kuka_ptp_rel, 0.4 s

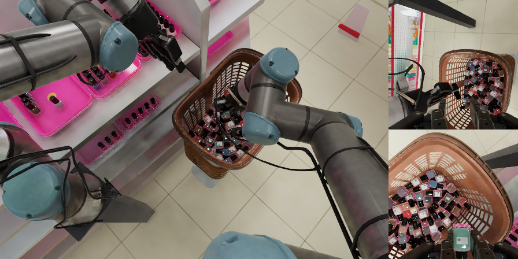R joints 113 -61 103 -135 -75 -20, 479 119 26, -6 27 -96, -68 69 24, 25. L joints 87 -98 125 -126 -125 -5, 424 262 210, 10 -58 -81, 4 81 -58, 38. Camera 154 -4 750, 28 22 -94, 60 -80 -1

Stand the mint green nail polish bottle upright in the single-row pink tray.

R: PTP_REL {A1 -2.88, A2 -0.70, A3 9.44, A4 -14.95, A5 12.38, A6 -29.31}
R: GRIP(0.4)
L: PTP_REL {A1 -1.69, A2 6.26, A3 1.52, A4 -6.83, A5 -3.25, A6 -1.49}
L: GRIP(37.6)
